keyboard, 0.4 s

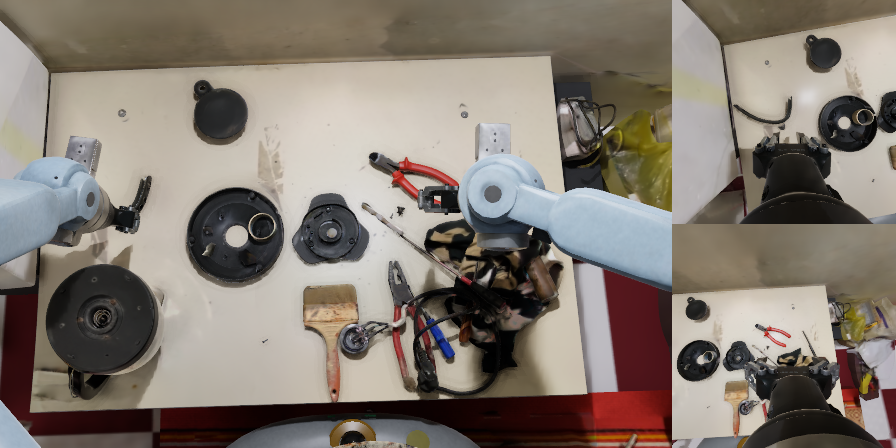R 188 1172 359, 1 96 27, 100 0 -2, 103. L -338 1277 355, 3 99 15, 99 -1 -15, 38. Camera 1343, 0 96 27, 100 0 0

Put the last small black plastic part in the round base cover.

L> a5 f9 w2 i1 q3
